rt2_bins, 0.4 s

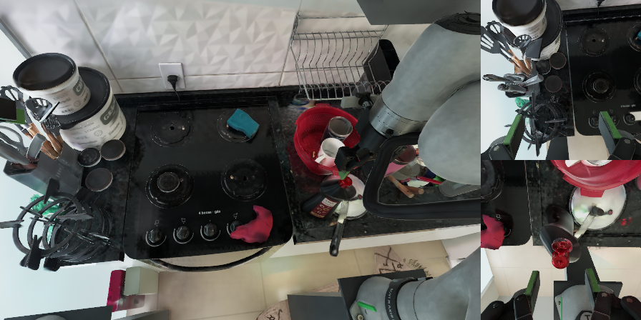R 293 -332 284, -10 -1 -99, 7 -100 0, 60. L 352 333 469, 49 0 -87, -3 -100 -1, 91. Camera 75 -15 790, 47 -9 -88, -10 -99 5

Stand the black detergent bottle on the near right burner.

0 125 129 103 127 128 110 86 128 128 128 128 128 128 0
